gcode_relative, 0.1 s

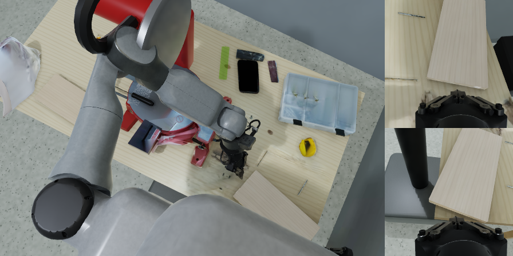R 172 -413 27, 10 52 -85, 99 5 15, 0. L 273 -94 27, -31 -46 -83, -95 19 25, 0. Camera 100 19 1022, 25 13 -96, 44 -90 0

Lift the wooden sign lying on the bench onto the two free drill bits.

T1 G91 G1 X0.1 Y2.2 Z-3.8
T2 G91 G1 X-0.2 Y-1.9 Z-3.6 A0.0 B-0.1 C-0.2 S0.0
